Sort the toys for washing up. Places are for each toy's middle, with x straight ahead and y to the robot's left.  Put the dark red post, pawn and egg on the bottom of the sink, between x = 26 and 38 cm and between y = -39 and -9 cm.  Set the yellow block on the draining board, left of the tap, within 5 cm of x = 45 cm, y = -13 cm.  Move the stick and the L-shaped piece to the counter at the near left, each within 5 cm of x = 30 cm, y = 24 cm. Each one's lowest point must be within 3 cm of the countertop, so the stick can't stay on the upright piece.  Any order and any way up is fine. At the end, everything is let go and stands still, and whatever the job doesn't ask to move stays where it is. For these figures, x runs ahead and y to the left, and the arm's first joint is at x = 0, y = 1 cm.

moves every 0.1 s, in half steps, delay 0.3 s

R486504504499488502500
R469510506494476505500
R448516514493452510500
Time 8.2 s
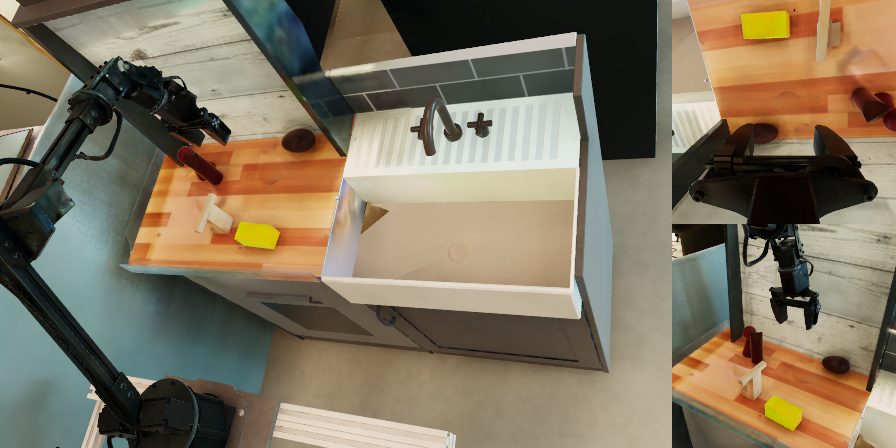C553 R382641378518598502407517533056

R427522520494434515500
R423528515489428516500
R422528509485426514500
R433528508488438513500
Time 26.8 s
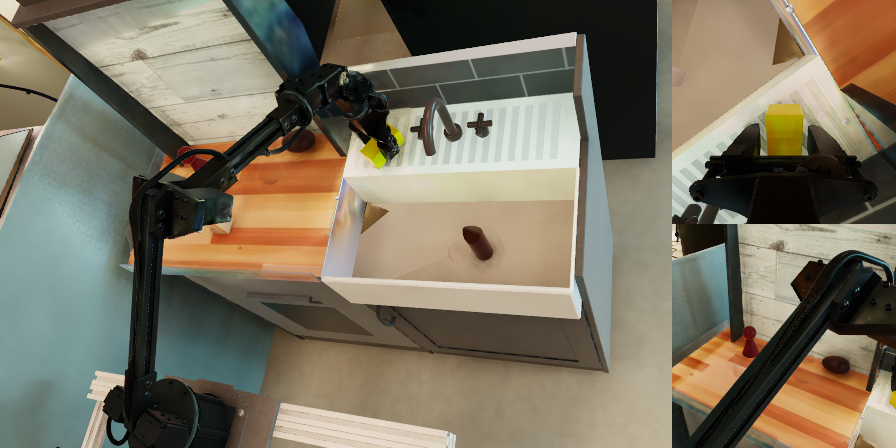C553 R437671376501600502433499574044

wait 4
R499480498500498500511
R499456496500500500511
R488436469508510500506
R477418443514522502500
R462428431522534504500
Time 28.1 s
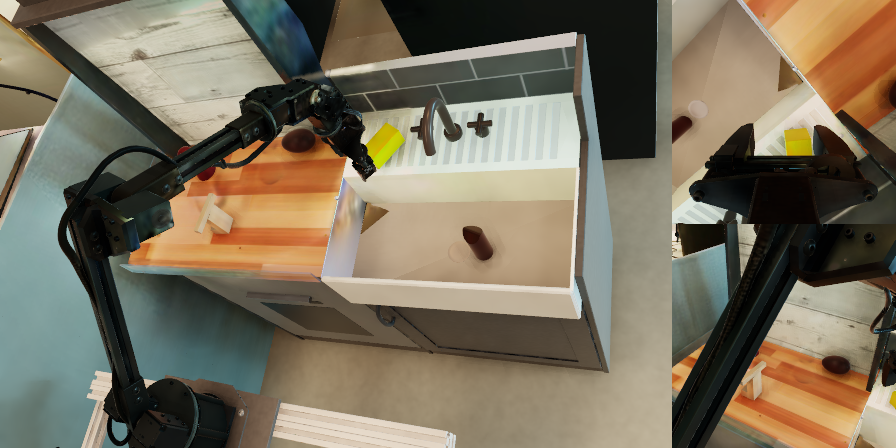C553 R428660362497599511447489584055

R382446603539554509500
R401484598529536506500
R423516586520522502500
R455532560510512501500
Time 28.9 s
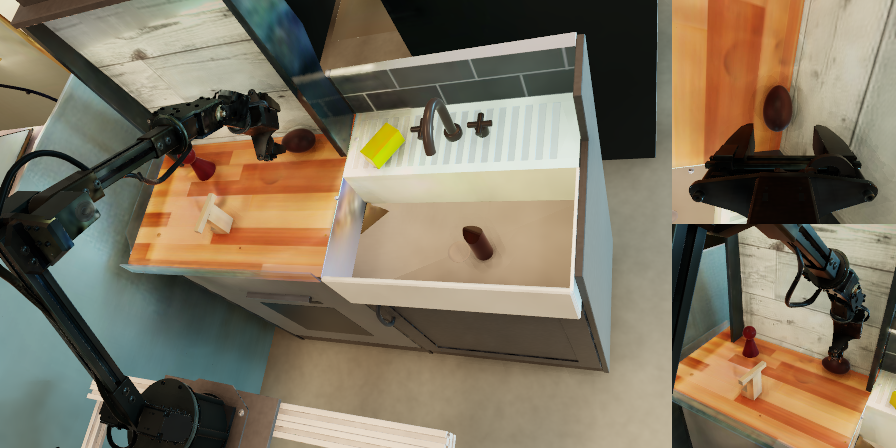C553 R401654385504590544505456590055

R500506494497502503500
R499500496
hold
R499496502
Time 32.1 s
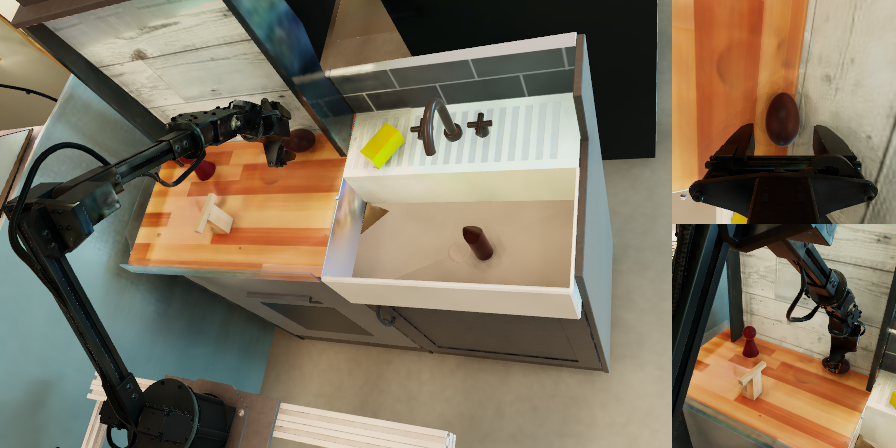C553 R402663386504590544509456589055

R491514489468502503500
R493512494479502502500
R497508497487502500500
R498502499492502500500
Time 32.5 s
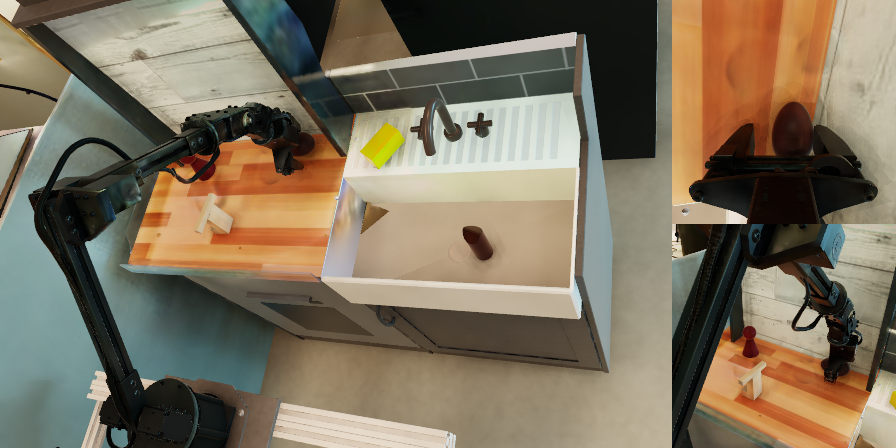C553 R401670385502596527507473596055

R502502499496502499489
R504502501502502499489
R504502501502502499460
R502502499500502500460
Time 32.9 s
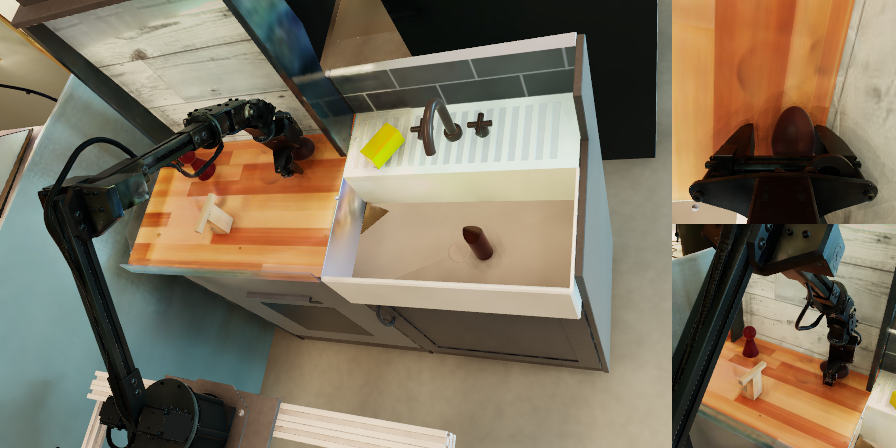C553 R401671384501598520507480598051

R502500501500502500462
R502500501500502500462
R500500500500502500462
R498490491498502501490
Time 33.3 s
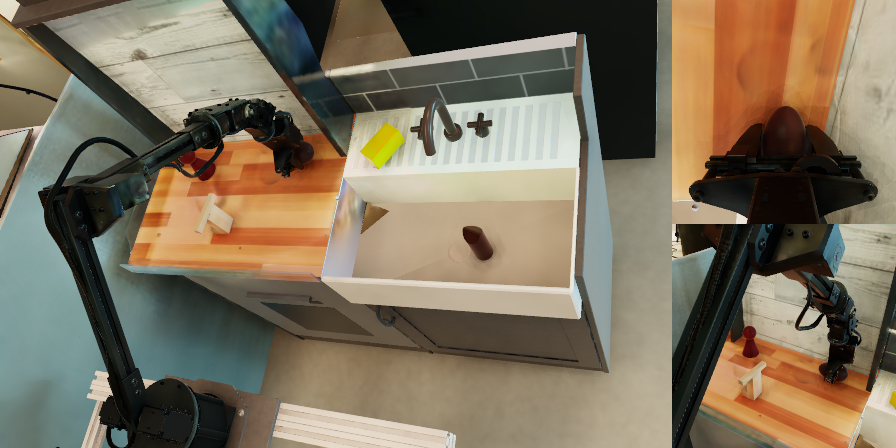C553 R401671384502598520507480598039

R499478483494502500490
R503460482
R507438490501504498490
R510440495504506499490
R509450496504506499490
R503472505504504499490
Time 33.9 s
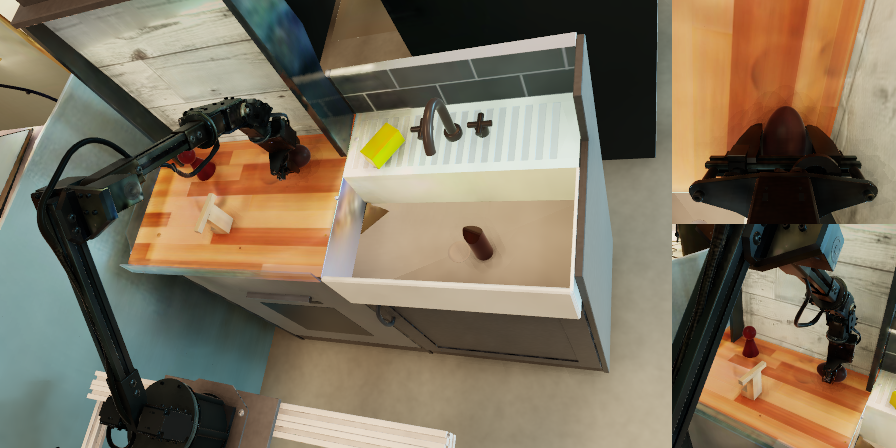C553 R400666381501599516507484598039

R496484515509500498490
R496490513506500500490
R498494506
R501494504
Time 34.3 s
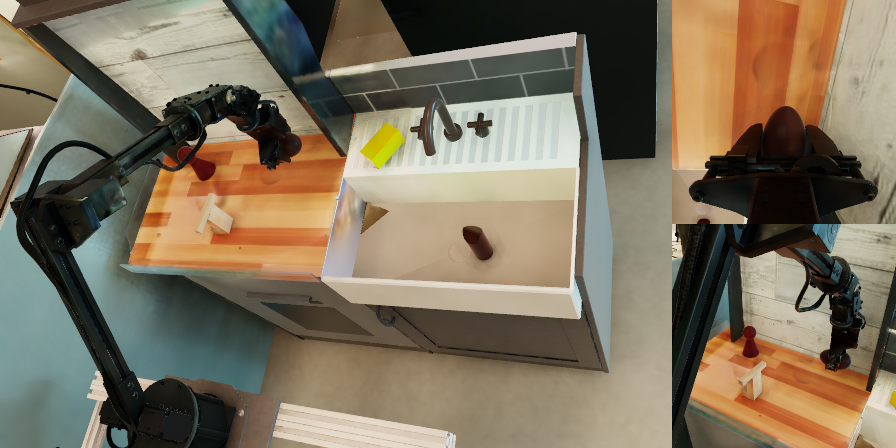C553 R401660381501598518507482598039

R501494504
R501494504
R499494504
R499496502
R499496502
R501496504
R501496504
R499496502
R499496502
R499496502
R499496502
R499496502
R499496502
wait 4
R506506479
R516508461500498500490
R544520427500490500490
R574534405500486500490
R603540399498490501490
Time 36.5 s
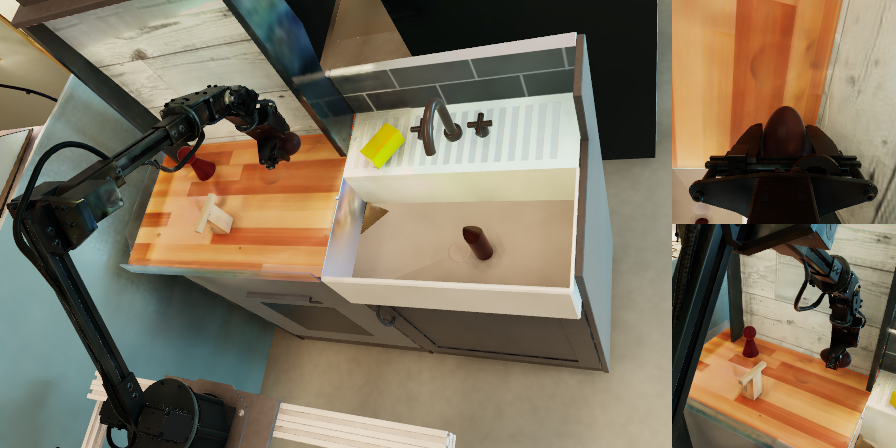C553 R401660379502598519508481598039

R619542406498490499490
R629546415498490499490
R632554420498490499490
R631570422500494500490
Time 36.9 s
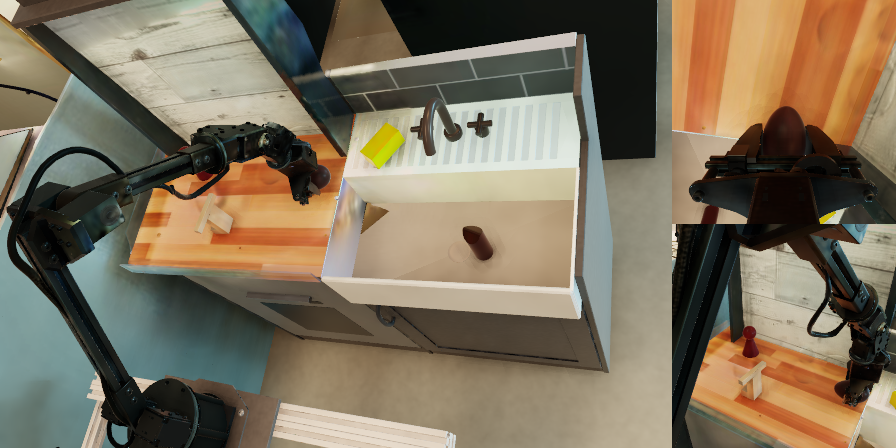C553 R417666363500598521493479597039

R628580425500496500490
R596586436498498499490
R566590446498500501490
R533576466
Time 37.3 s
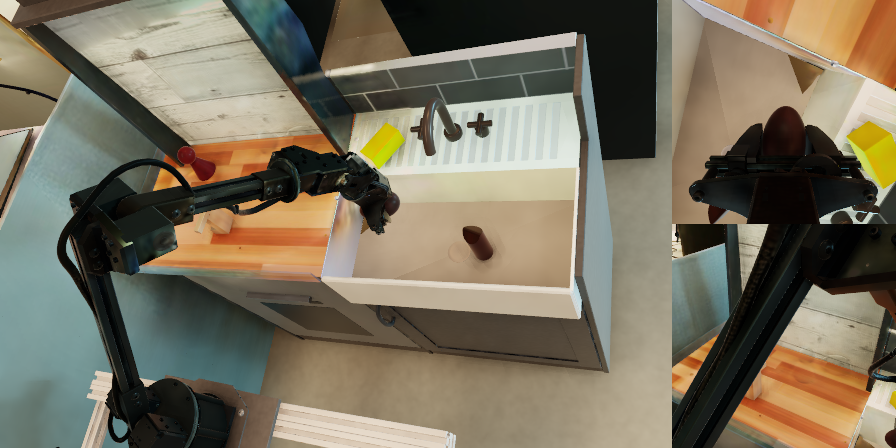C553 R441676350500598522483479596039

R511562482
R501544490
R497532495
R490520493497496503504
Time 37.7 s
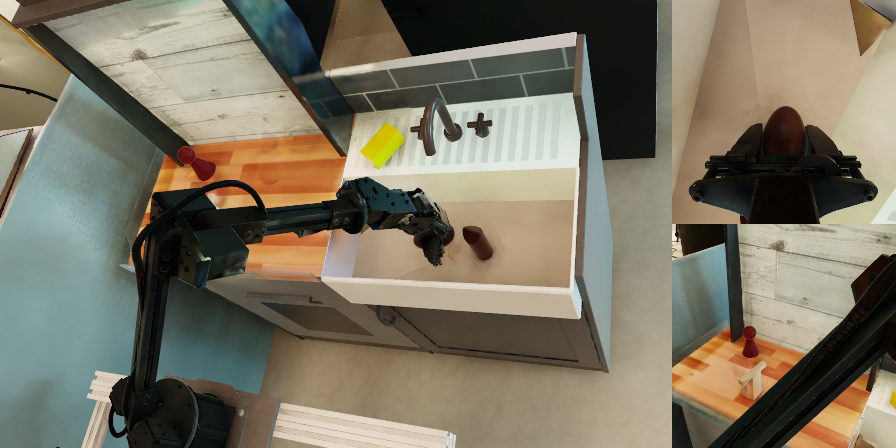C553 R450690344500598521485479597039

R483510493494494505500
R487508494496494505517
R492508493497496503517
R493506494498496501511
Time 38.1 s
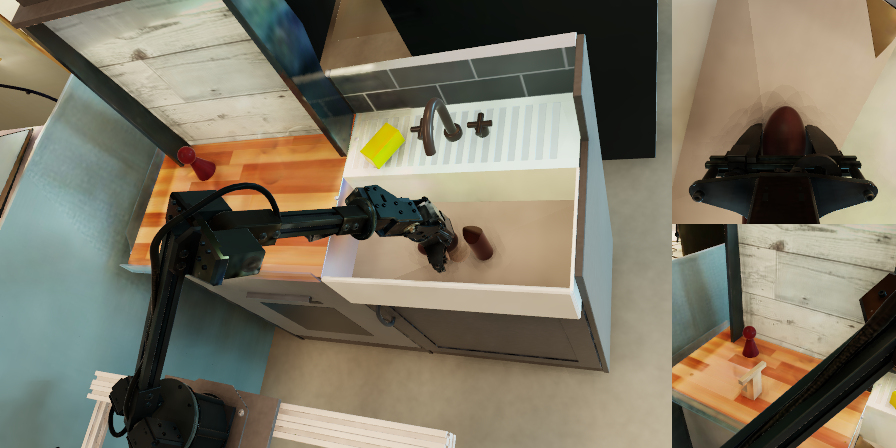C553 R449693344499598521485480597039

R493506494
R495506496
R495508496
R495508494
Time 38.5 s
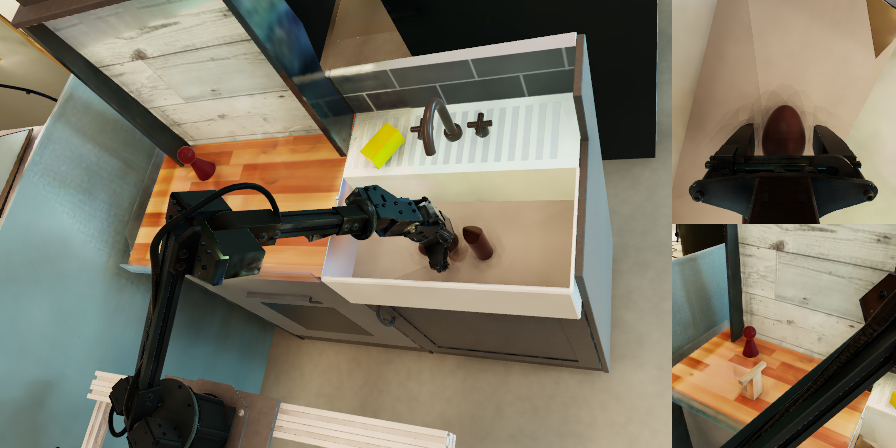C553 R449693344499598521485480597055

R493508494
R493506496
R493506494
R493508494
R495506494
R495506494
R495506494
R493508496
R493508496
R495506494
R493508494
R493508496
R495506494
R495506494
R493508496
R493508496
R495506494
R495506494
R493506496
R493508494
R495506494
R495506494
R493508496
R495508494
R493508494
R493486496
R491464495
R463432500498488501500
R438406505498482499500
R409408513497472497500
R390418520495464494500
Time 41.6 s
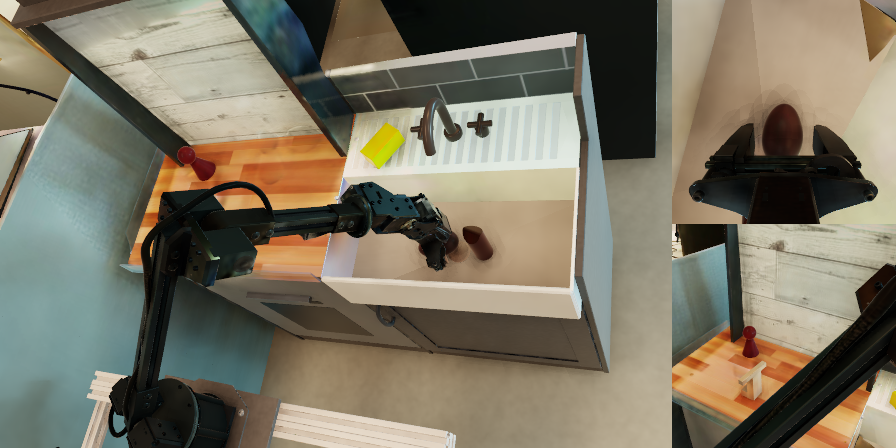C553 R447687343498598519482480596055

R373434521493454494500
R365446521492448493500
R361452520492444493500
R359458519492440493500
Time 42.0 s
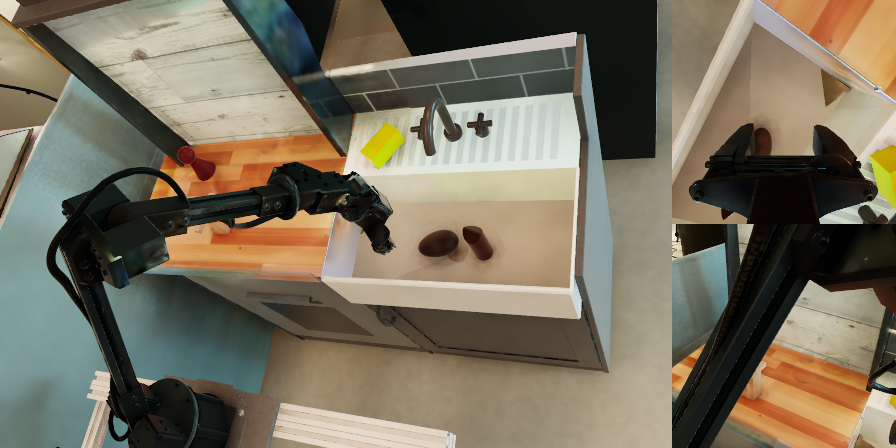C553 R428670345497599516460484590055

R356460514489440495477
R354460509487440494477
R356456516492442493487
R356456521493444494500
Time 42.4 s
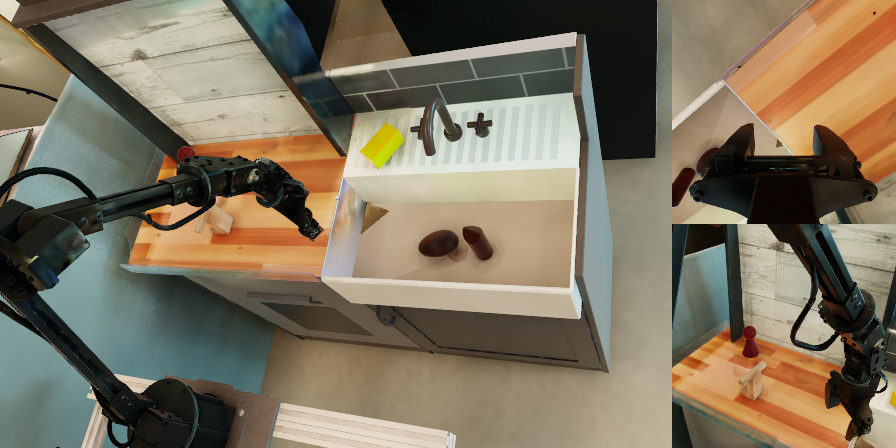C553 R402661349497600509430492571045

R376466518495454494500
R396474515497464495500
R424492505495476496500
R444506500495484496500
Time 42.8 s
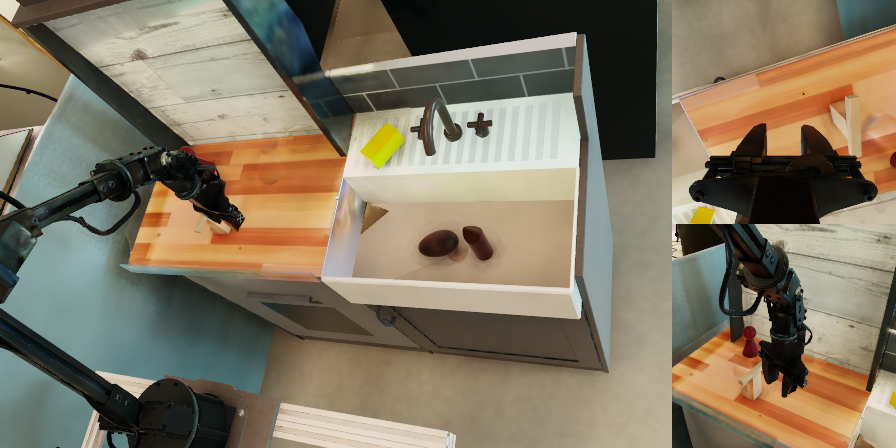C553 R377653352499600502410498544032

R468516501499490498500
R484524504502494499500
R497518497
R505508489494500500500
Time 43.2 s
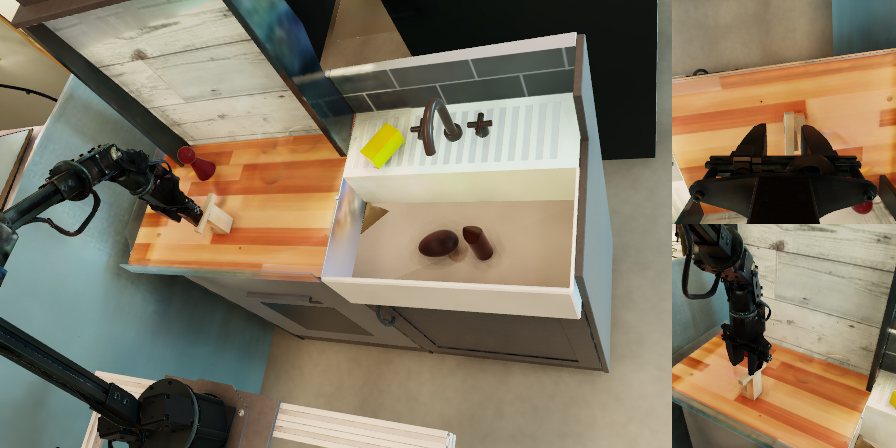C553 R365651353500600502406499533032

R505506491494500500500
R504508493
R502506494
R502506494
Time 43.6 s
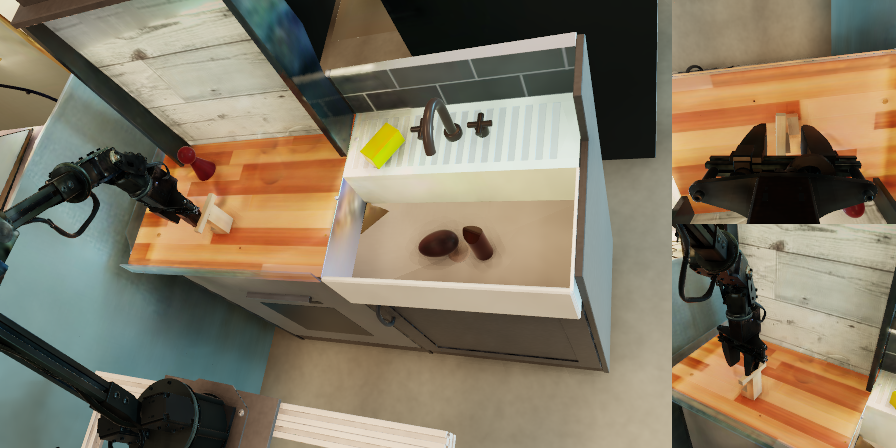C553 R364652354500600503405499532032

R502508494
R504506495
R504506495
R502508494
R502506494
R504506495
R504506495
R504506495
R502506494
R502506494
R502506494
R502506494
R502506494
R502506494
R502506494
R502506494
R502506494
R502506494
R502506494
R501504496
R501504498
hold
R506520495
R506536493
R504538493
R504534495498498501500
R503524497
R502520499
R502506501500500500487
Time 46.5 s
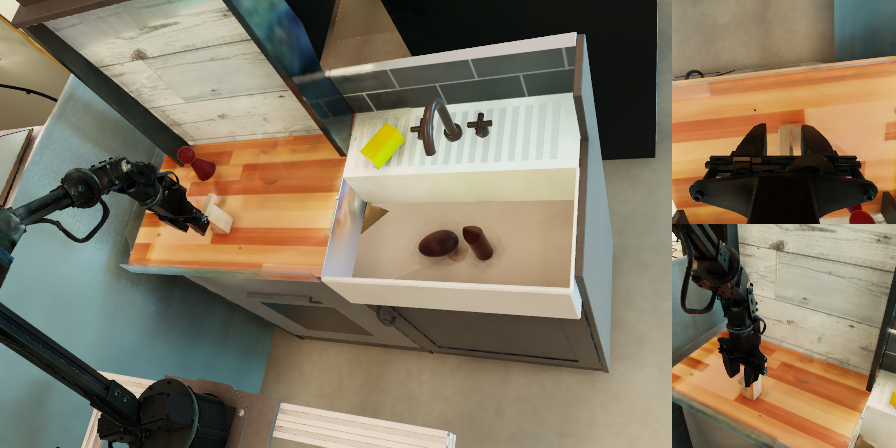C553 R365659353500600502405499533032

R499496502500500500487
R499496502500500500474
R501496504500500500479
R501498502500500500491
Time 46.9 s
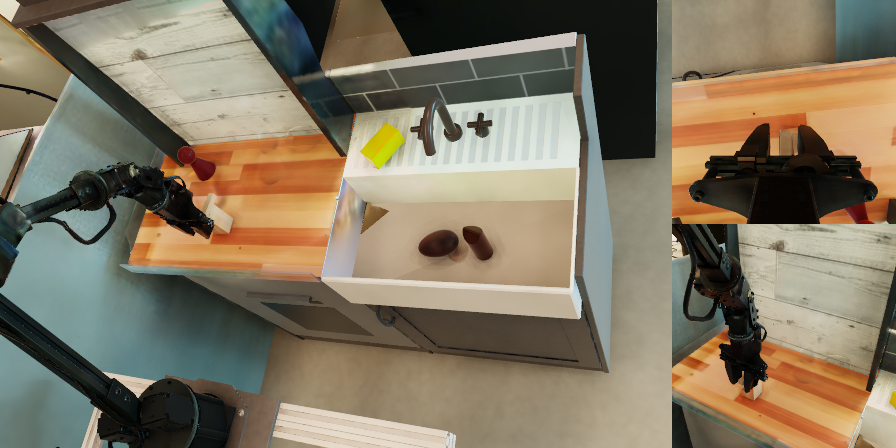C553 R365661352500600502405500533021

R501498502500500500491
R499498502500498500491
R501480504
R502462507
R504446509504500499491
R503434511508502500491
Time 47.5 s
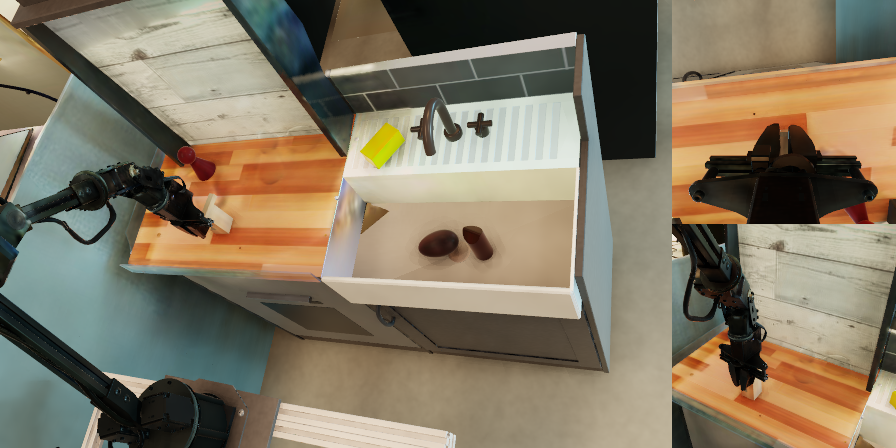C553 R365660352501600499405501533010

R504442509506502500491
R504452509
R500476506
R498496506504498501491
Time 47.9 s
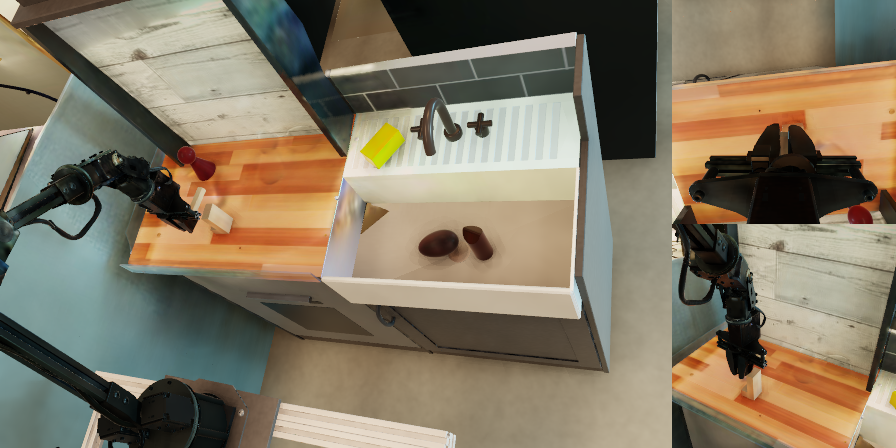C553 R365651352500600499405501533010

R498500506
hold
hold
hold
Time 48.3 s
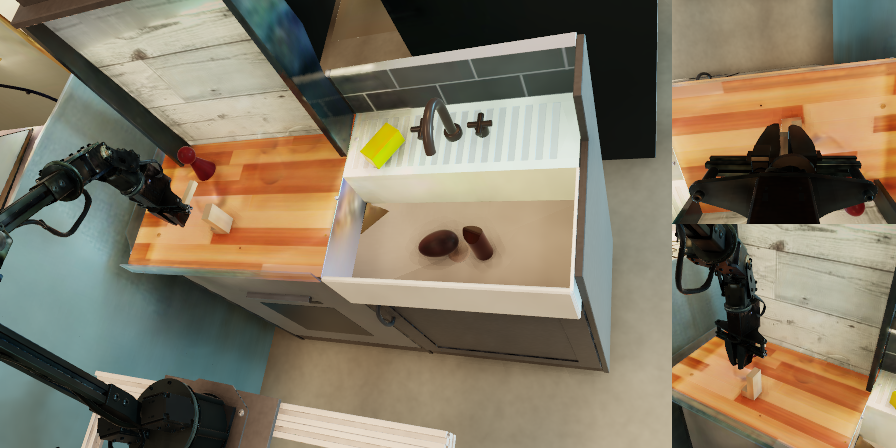C553 R365648352500600500405500533010

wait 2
R482508505
R464516508
R424536519
R386554525501500502491
R369568522501498502491
R368576516
R393574508
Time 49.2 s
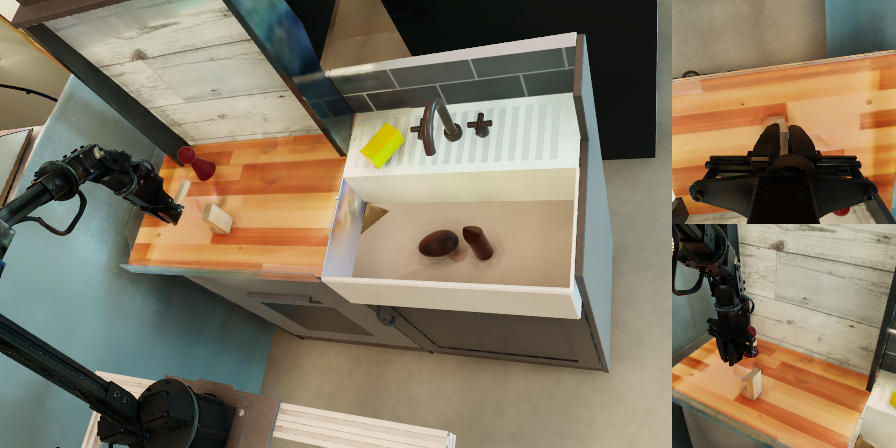C553 R354653357499600503406499534010

R416572501
R453560497
R476550497
R490536497
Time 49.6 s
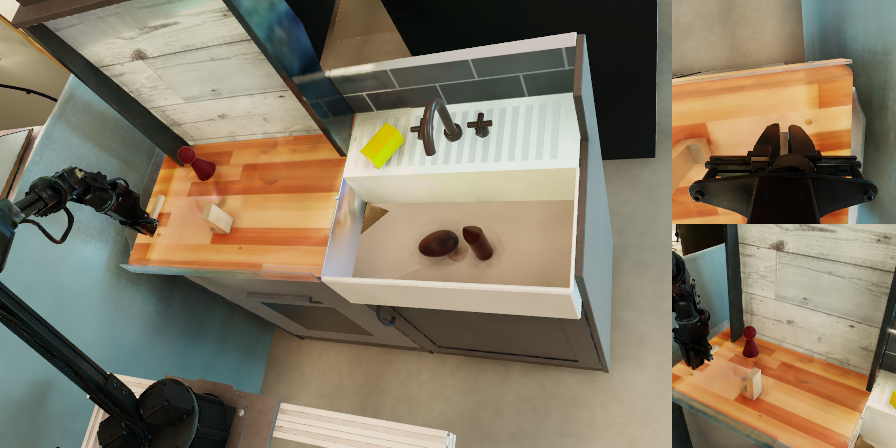C553 R333666360499600503406498533010

R496526499
R504512495498502499504
R511504491497500497500
R509502492497500497514
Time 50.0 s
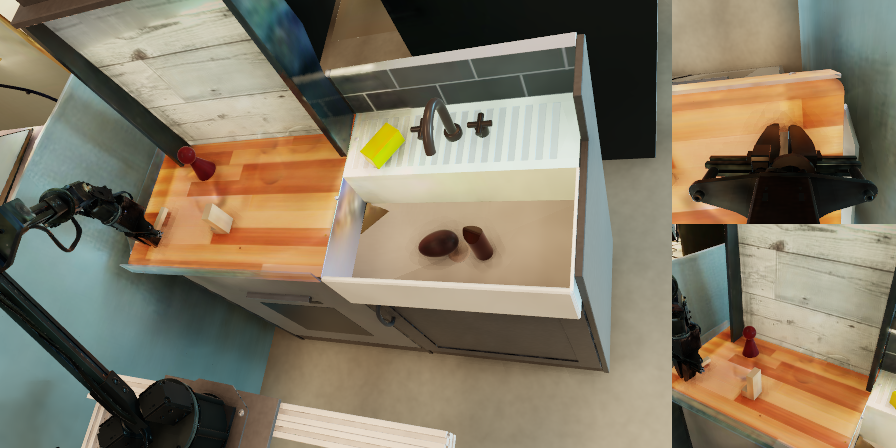C553 R330673360499600502405498532010

R505500497498502499514
R505504497498502499509
R504504495
R501502496
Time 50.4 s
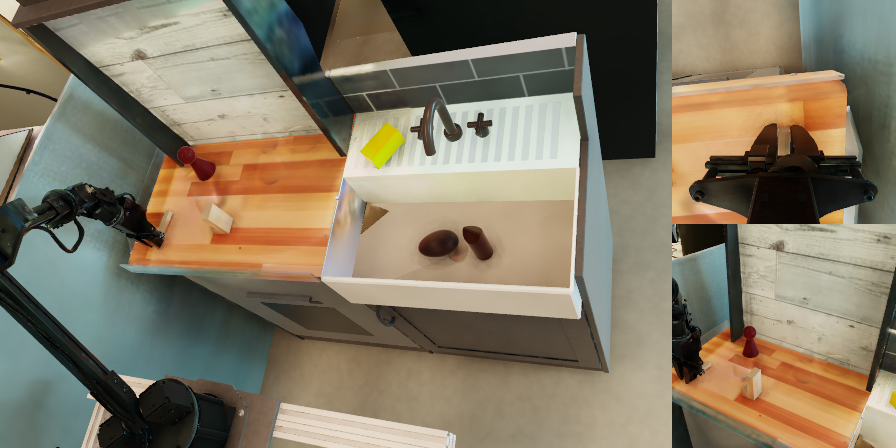C553 R330673360499600502405498532022

R503502497
R504502495
R503502497
R501502496
R502504494
R503502497
R503502497
R504504495
R501502496
R503502497
R503502497
R503502497
R503502497
R503502497
R503502497
R502504494
hold
R503502497
R503502497
R501502496
R501502496
R503502497
R503502497
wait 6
R502478501500500500513
R504458499500500500513
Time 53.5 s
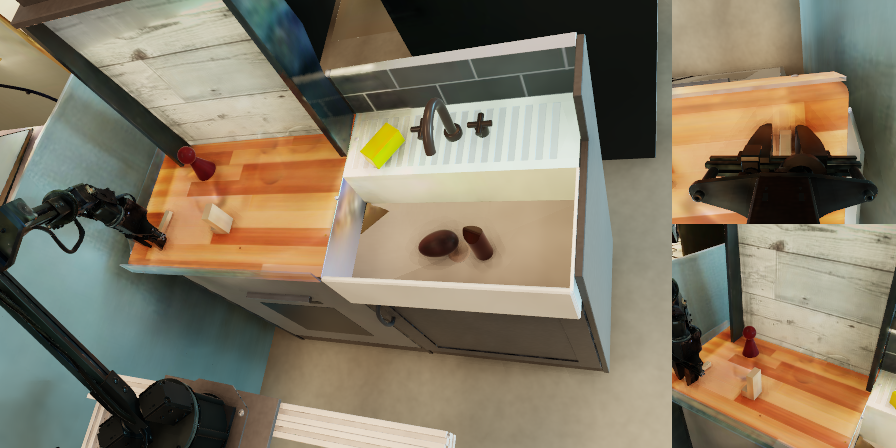C553 R331673360499600501405499532022

R542430500500496500507
R577412502500494500500
R615422506499492502500
R636440506501490502500
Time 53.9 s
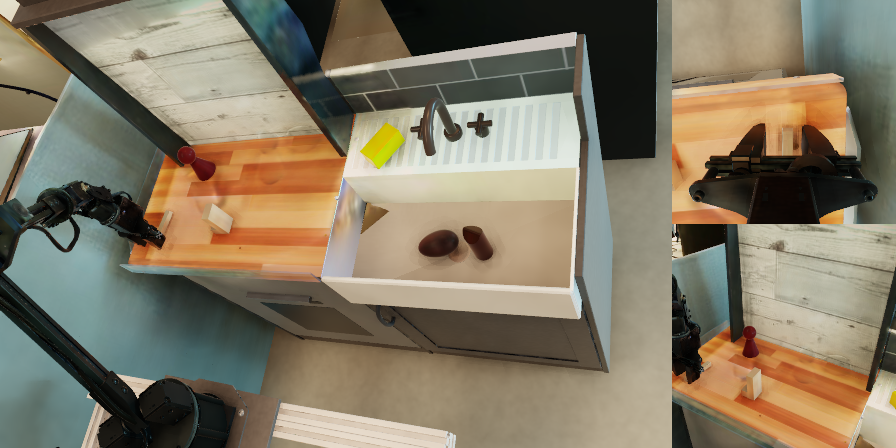C553 R332668358500600500405500532035

R626460505501494502500
R608472507501498502500
R578484512506498502500
R556494514508500502500
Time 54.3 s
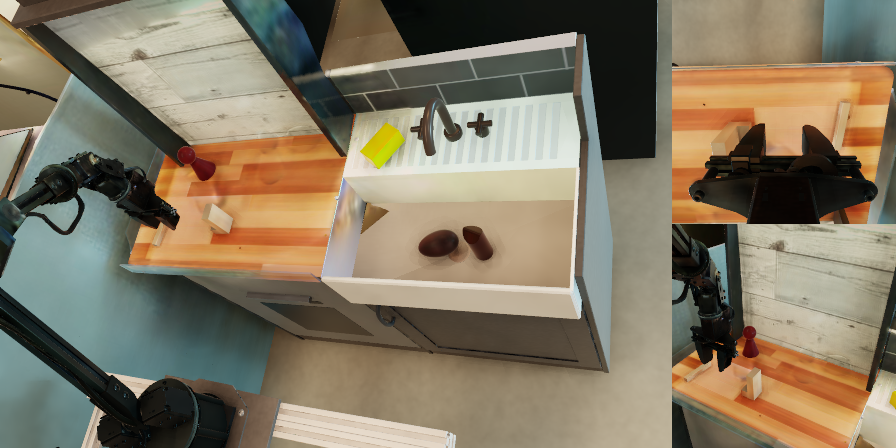C553 R355656358500600499403501524035

R533510510
R516522503500498500500
R504512501
R499498502
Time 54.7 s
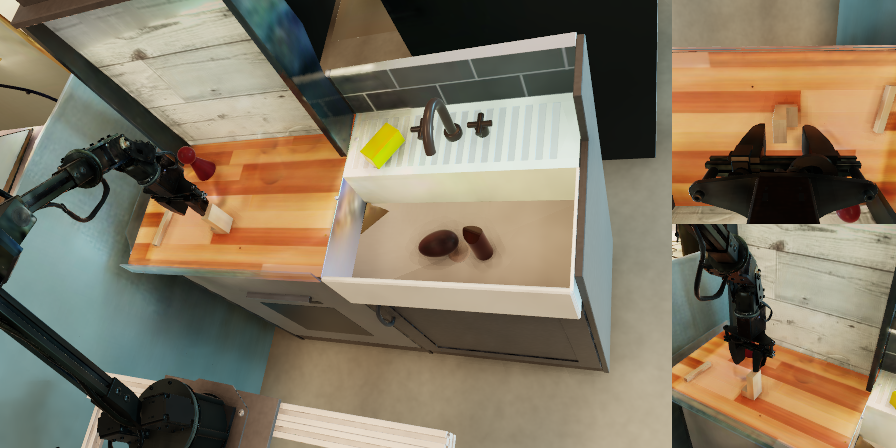C553 R367655360500600502403500524035

R499494502
R499498504
hold
hold
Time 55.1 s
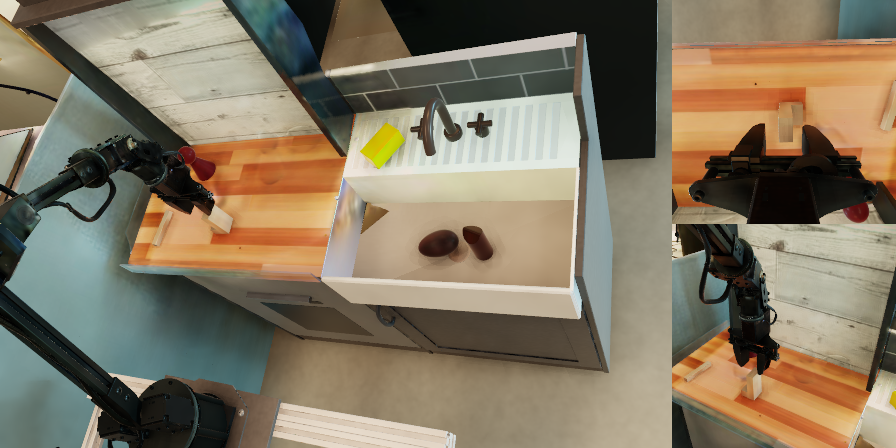C553 R367656360500600501403500524035

R501498504
R499498504
hold
R498522501
R496546499500494500500
R495554496
R498552493
R498540493
R497528495
R498510499500498500489
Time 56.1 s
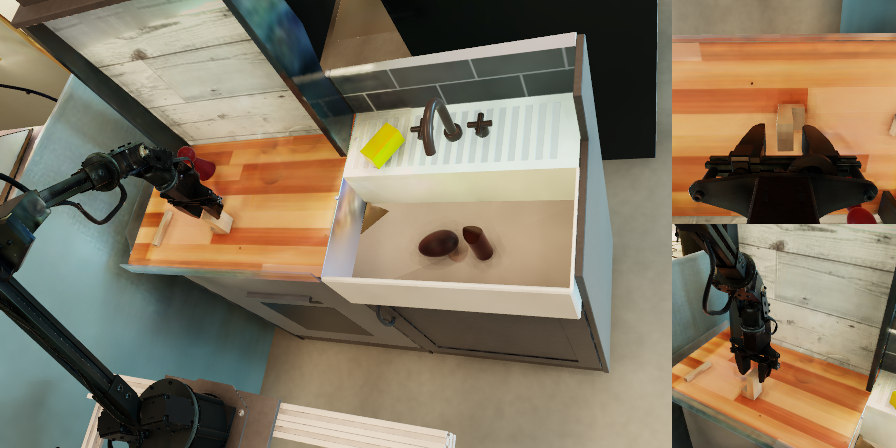C553 R367664361500600502403500523035

R501498502500500500489
R501496502500500500470
R501496502500500500475
R501498502500500500487
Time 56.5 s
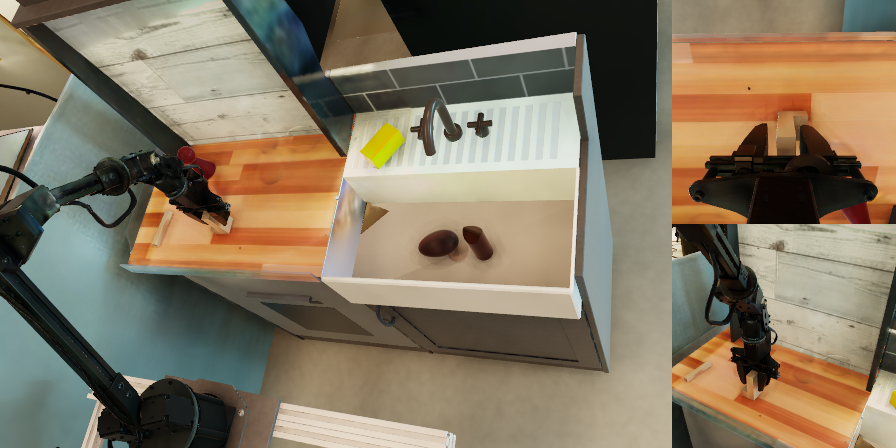C553 R367667360500600501403500523025

R500500500502498501486
R499498502502500501486
R501480504
R501462504
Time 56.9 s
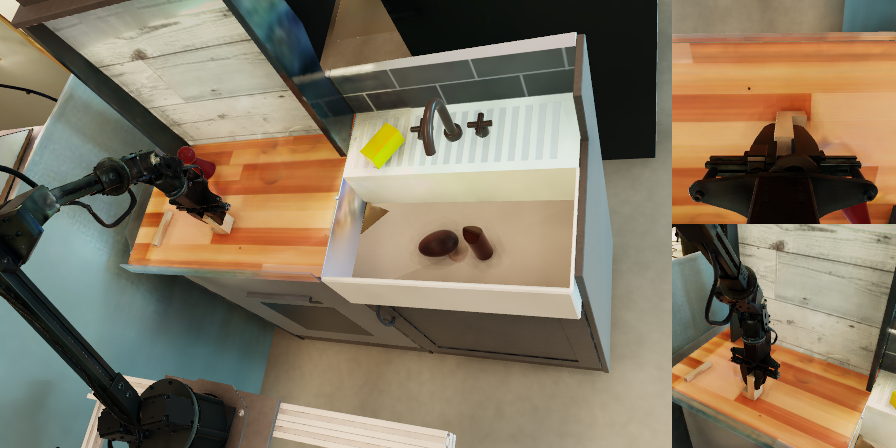C553 R367667360500600501403500523014

R501446504
R502434509
R502442509506502500490
R504452509506502500490
R500478506504500501490
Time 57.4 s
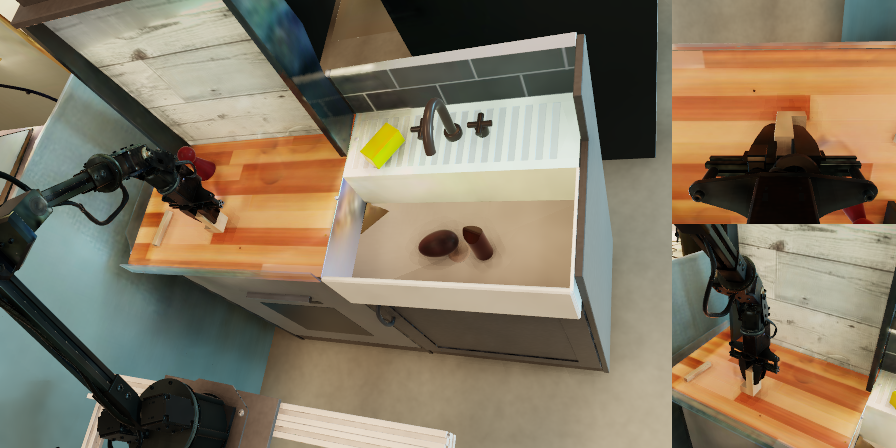C553 R367659359500600499403501523015

R496496505
R499500504
hold
hold
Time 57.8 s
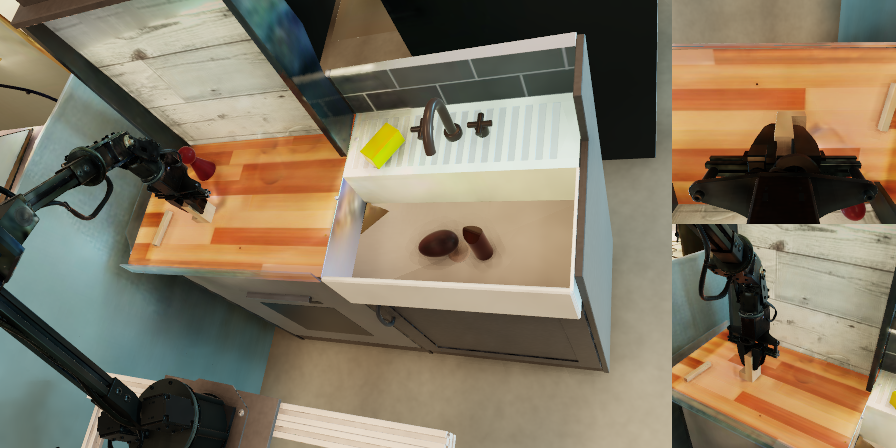C553 R367654359500600500403500523015

hold
R477502502
R456504502
R414512502498500499490
R379520500496500499490
R382534503500496500490
R400542508506494502490
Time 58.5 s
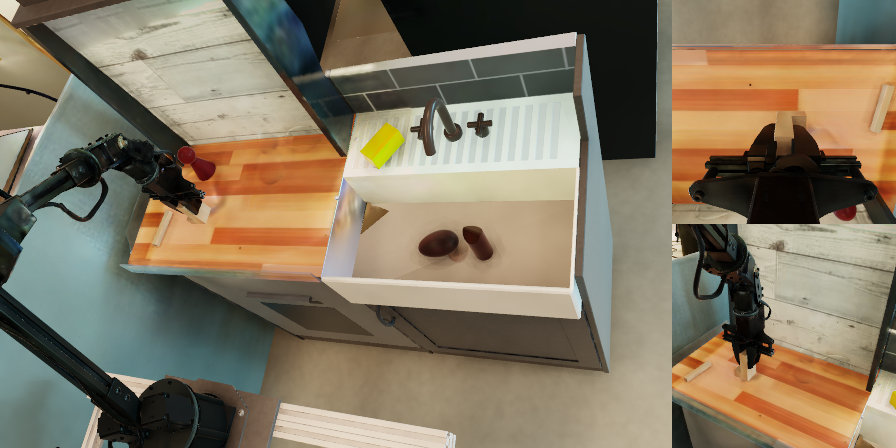C553 R360654361500600502403499524015

R439544503
R470544497
R488534497
R497526495
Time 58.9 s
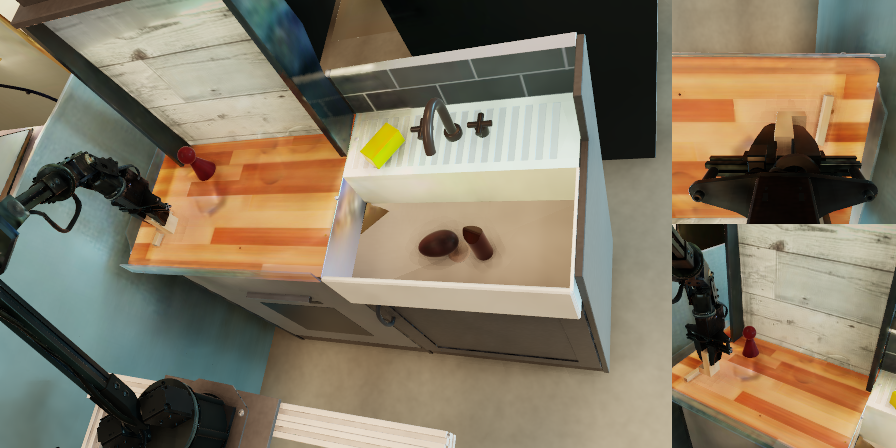C553 R342661362499600503402498520015

R502512494496504499504
R507502492494504498500
R504502493496504499517
R503502497498502499517
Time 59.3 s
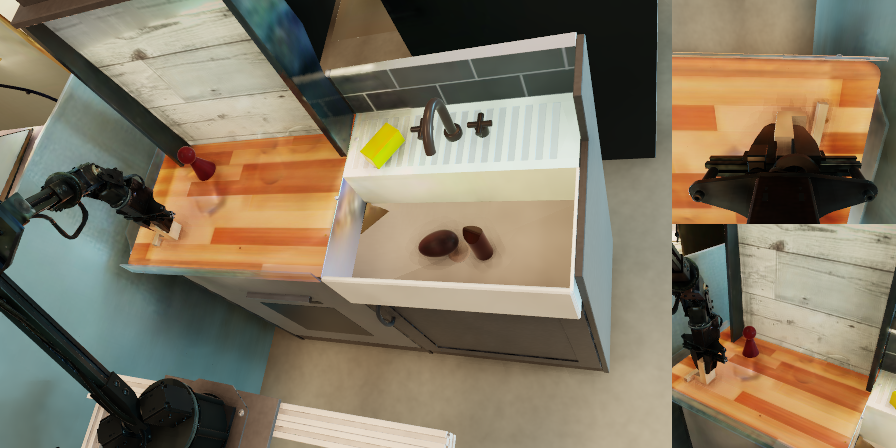C553 R341666362499600503402498520015

R501502496498502499511
R501502496
hold
hold
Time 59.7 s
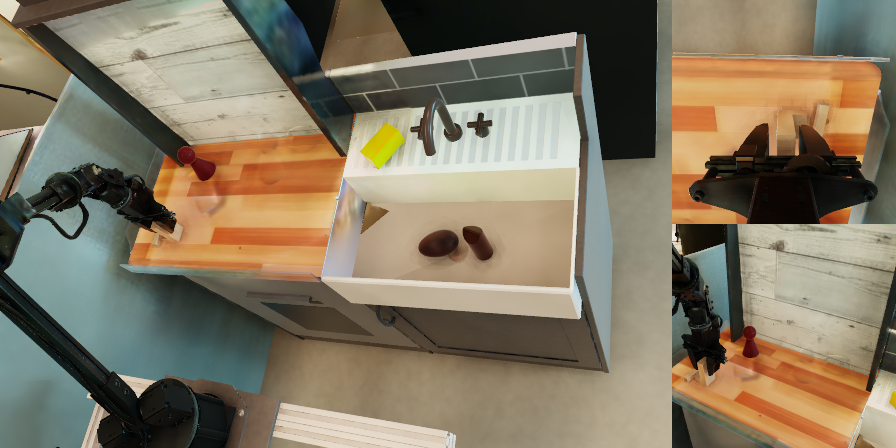C553 R341666362499600503402498520030

hold
R503502497
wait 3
R501486502500502500526
R502470507500502500526
R518458545501500498514
R532442582502498499500
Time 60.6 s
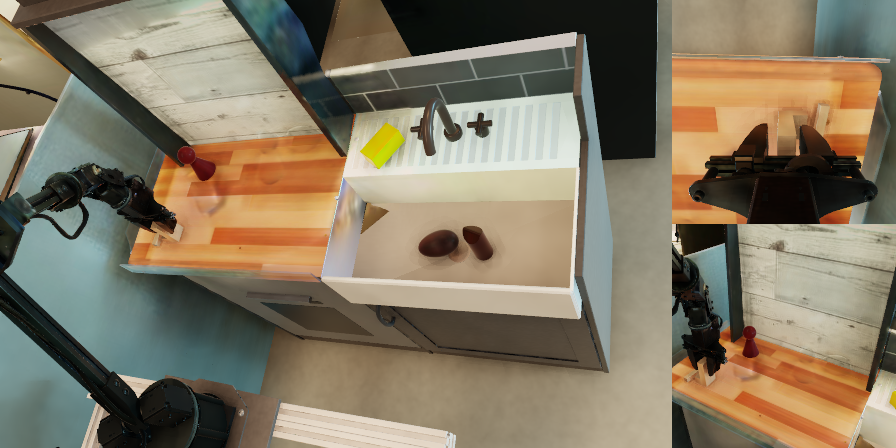C553 R341666361500600501402500520041

R546446607
R556460608501496498500
R549478589
R539490572
